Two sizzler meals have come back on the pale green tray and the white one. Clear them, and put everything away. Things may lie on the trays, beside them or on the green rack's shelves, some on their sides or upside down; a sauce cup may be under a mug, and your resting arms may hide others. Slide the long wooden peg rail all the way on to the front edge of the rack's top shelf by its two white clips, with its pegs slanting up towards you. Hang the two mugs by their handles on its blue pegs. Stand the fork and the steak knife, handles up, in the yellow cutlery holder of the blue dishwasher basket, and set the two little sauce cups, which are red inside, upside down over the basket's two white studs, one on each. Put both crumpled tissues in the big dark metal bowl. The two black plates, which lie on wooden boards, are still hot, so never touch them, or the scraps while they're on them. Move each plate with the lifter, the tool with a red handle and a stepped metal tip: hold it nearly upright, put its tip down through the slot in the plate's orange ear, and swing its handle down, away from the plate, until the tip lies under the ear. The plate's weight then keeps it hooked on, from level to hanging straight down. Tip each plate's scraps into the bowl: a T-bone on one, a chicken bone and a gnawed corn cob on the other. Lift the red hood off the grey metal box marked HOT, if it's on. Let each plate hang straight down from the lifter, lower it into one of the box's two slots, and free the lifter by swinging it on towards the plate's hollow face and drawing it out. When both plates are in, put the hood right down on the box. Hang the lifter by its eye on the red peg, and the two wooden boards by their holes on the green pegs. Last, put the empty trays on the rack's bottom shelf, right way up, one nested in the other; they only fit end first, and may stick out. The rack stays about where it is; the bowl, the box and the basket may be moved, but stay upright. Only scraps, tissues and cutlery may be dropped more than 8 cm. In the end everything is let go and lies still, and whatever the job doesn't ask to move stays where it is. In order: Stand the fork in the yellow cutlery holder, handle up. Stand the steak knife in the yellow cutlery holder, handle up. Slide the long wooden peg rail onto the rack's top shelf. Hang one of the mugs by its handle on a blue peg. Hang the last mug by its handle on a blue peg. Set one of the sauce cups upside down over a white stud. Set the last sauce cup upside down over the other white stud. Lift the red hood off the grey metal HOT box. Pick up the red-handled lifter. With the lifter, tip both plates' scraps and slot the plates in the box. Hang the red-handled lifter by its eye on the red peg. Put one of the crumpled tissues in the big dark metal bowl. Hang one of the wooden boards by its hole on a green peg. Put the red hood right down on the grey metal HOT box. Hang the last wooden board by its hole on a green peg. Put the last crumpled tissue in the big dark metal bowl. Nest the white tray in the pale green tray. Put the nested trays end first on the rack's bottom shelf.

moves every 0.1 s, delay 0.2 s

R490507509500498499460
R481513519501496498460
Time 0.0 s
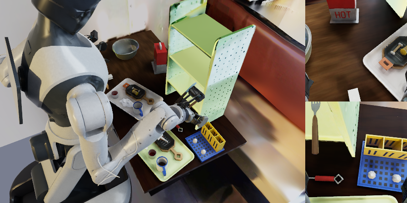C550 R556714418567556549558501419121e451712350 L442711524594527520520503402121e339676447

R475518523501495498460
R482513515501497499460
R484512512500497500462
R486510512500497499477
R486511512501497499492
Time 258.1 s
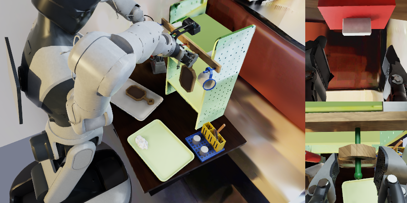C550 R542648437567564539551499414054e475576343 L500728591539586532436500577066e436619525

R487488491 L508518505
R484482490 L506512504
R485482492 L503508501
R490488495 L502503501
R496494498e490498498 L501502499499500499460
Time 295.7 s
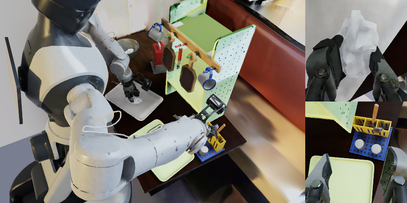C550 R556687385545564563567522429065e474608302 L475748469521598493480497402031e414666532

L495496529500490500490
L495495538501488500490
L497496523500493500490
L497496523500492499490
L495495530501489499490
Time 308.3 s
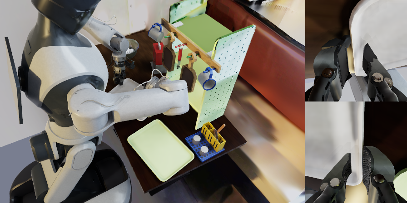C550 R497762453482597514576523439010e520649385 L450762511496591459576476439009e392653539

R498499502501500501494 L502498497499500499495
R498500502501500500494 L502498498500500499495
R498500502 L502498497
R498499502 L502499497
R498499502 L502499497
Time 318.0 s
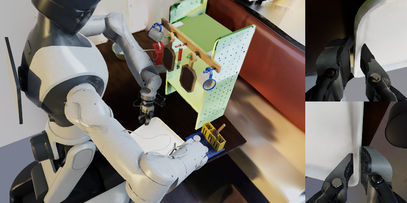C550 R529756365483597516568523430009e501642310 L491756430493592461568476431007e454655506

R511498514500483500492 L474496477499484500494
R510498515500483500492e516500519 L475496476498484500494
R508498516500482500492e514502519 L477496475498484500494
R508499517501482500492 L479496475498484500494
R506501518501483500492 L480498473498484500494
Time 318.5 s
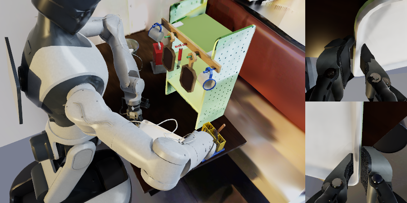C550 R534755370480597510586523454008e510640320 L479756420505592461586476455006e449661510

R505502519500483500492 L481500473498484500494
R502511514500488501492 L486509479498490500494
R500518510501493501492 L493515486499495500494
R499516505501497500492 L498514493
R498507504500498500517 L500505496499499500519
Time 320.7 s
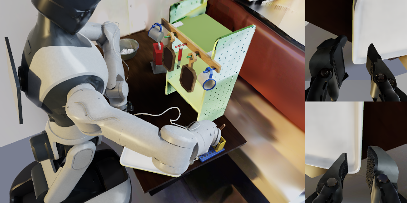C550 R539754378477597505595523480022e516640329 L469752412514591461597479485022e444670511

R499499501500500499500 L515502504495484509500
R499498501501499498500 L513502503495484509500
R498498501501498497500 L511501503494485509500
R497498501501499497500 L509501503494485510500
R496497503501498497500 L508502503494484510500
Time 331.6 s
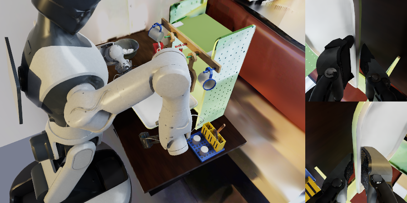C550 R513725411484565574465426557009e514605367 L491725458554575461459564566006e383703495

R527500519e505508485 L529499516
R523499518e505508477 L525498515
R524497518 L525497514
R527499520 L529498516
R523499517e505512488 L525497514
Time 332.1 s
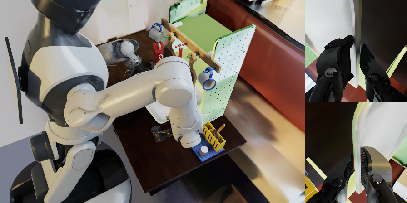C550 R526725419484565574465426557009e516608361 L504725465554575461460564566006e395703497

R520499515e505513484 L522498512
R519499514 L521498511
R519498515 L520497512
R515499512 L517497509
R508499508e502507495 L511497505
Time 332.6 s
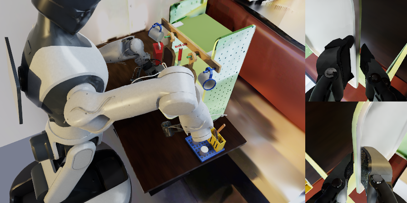C550 R537725426484565575465426557009e518613358 L515726472554574461460564566006e404702499

R506502507e503508493 L508500504
R505504506 L507502503
R505504506 L507502503e503497506
R504503505 L506501502e503496506
R503502505 L505501502
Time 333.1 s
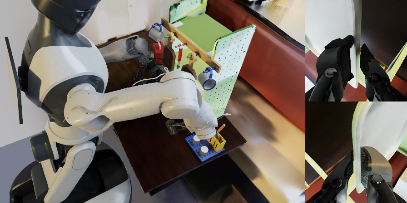C550 R542727428484564575465426557009e520617358 L519727475554574461460564566006e408701499

R503502505 L506501502
R504503505 L506502502
R503502504 L505501501
R501500503e501504495 L503499500
R500499503e500502495 L502498500
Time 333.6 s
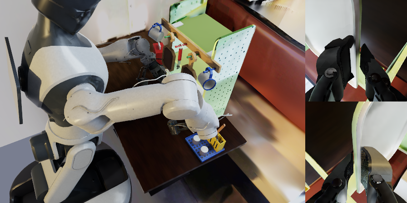C550 R544729430484564575465426557008e521620359 L522729476554574461460564566006e410700501

R499498502 L501498499
R499498502 L501498499
R499499502 L501498499
R499499502 L501498499
R499498502 L501498499
R499498502 L501498499
R499499502 L501498499
R499499502 L501498499
R499498502 L501498499
R499498502 L501498499
R499499502 L501498499
R499499502 L501498499
R499498502
R499498502
R498499502
R498499502
R499499502
R499498502
R499498502
R498499502
R498499502
R498498502
R499498502
R498499502501500501514 L501499499500500499514
R498499502501501501507 L501499499500500499509
R499499501 L500499499499500500506
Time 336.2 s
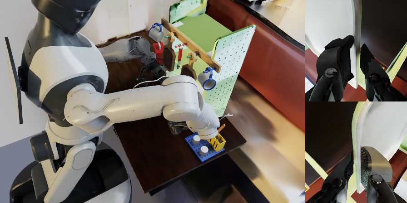C550 R544729430484564575465425556009e521621358 L522729476554574461460564566007e410700501

L499502502
L499502502
L499502503
R500496495500500500506 L496497505501499500506
R501492490500500500506 L493493507501499500506
R504488486 L490488511
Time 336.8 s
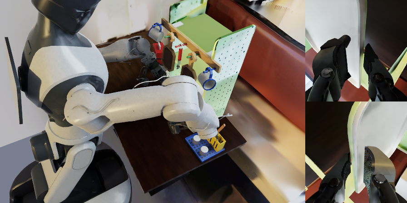C550 R544729431484563576465425556017e521620357 L522728475555573460461565565016e410700501

R505487483 L488487514
R505486482 L488486514
R505486482 L488486514
R504491489 L493492510
R502497496e498499491 L498498507
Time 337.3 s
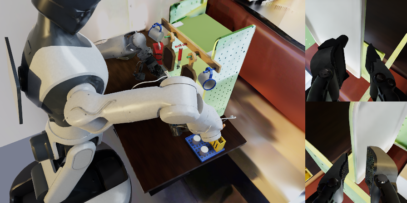C550 R545723424484563576465425556021e519617352 L517721478555573460461565565020e407699504

Re499501494 L499502505
L499502504
L499502504
L499502505
L499502505
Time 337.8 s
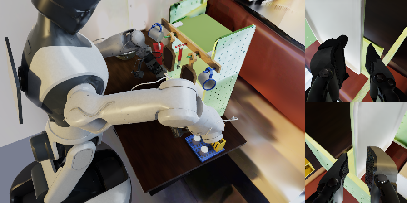C550 R546721422485563576465425556021e518616349 L516720479555573460461565565020e406698505

L499502505
L500501505
L500501505
L500501503
L500501503
L500501503
L500501503
L500501503
L500501503
L500501502
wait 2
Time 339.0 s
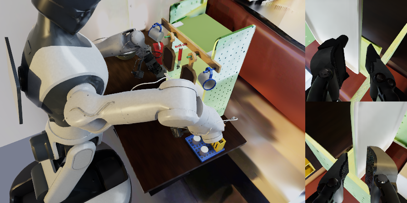C550 R546721422485563576465425556021e518616349 L516720480555574461461564565020e406698505

hold
hold
hold
hold
hold
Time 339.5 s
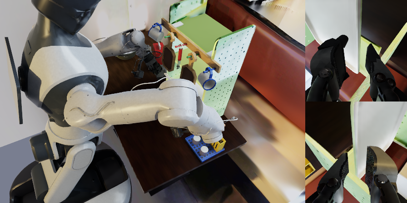C550 R546721422485563576465425556021e518616349 L516720480555574461460564565020e406698505

hold
hold
hold
hold
hold
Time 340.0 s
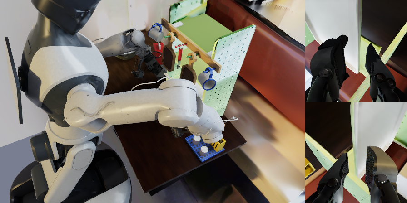C550 R546721422485563576465425556021e518616349 L516720480555574461460564565020e406698505

hold
hold
hold
hold
hold
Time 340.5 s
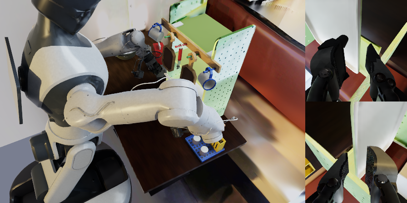C550 R546721422485563576465425556021e518616349 L516720480555574461460564565020e406698505

done
